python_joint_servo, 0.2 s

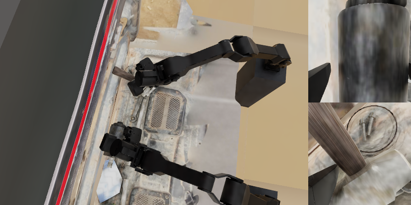R joints 27 146 127 -44 23 64, 558 -95 72, 55 -16 -82, -60 -75 -26, 73. L joints -9 134 103 -16 9 83, 594 185 89, 64 -26 -72, -75 -1 -66, 82. Camera 426 260 1036, 6 -27 -96, -98 -21 0
right.servo_j([0.471, 2.540, 2.208, -0.767, 0.398, 1.125])
right.gripper.move(0.073)
left.servo_j([-0.154, 2.338, 1.799, -0.286, 0.165, 1.446])
left.gripper.move(0.082)

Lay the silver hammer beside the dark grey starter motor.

right.servo_j([0.472, 2.552, 2.223, -0.781, 0.396, 1.127])
right.gripper.move(0.050)
left.servo_j([-0.141, 2.220, 1.705, -0.321, 0.179, 1.451])
left.gripper.move(0.086)
